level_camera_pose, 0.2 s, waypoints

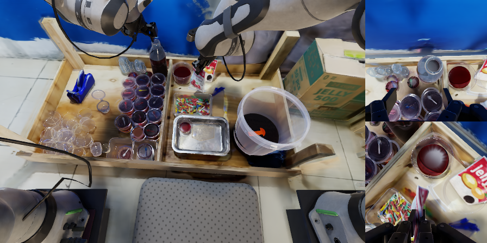R 76 659 586, -25 97 6, 76 16 63, 10. L -161 551 664, 10 93 36, 99 -6 -12, 73. Camera 830, 0 90 45, 100 0 0
R519665396475597506576516563010 L460638416510593536599494488073

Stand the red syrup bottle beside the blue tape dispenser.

R521662393476597505570514570000 L463638419509593536598498481073
